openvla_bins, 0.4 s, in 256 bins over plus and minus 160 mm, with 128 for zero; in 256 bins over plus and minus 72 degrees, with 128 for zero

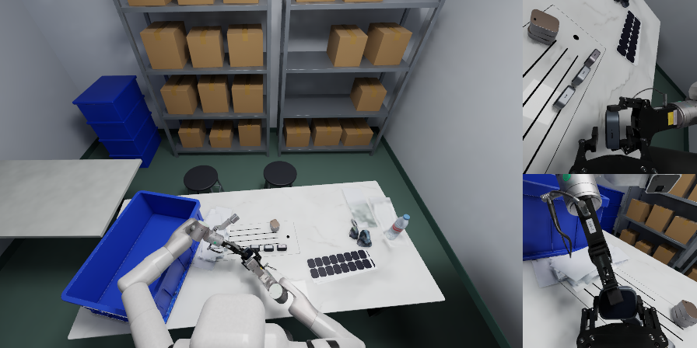R -68 414 1142, -56 -39 73, 73 -66 21, 57. L -92 396 1140, 77 50 39, 37 13 -92, 45. Camera 1257, -1 -68 -73

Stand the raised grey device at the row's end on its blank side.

128 128 128 128 128 128 169 132 131 130 128 128 128 42
